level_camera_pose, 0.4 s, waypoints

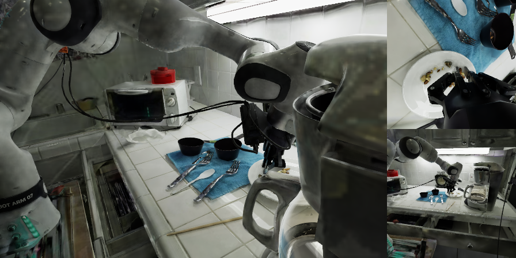R 186 351 560, -11 94 32, 10 -31 95, 22. Camera 374, -3 36 93, 100 7 0
R546588390489594532510469595022

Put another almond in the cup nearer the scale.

R546589390489594532510469595022
